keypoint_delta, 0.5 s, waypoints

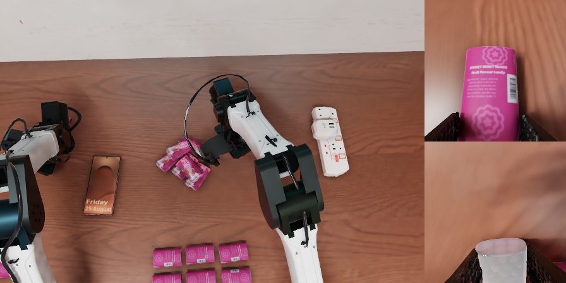R 69 902 392, 8 100 3, -56 2 83, 35. L -484 903 356, -70 71 6, 10 2 99, 42. Camera 920, 0 91 42, 100 0 0

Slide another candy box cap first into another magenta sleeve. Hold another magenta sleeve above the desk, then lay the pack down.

R496462494486501501511498504 L531468474517504521498504536
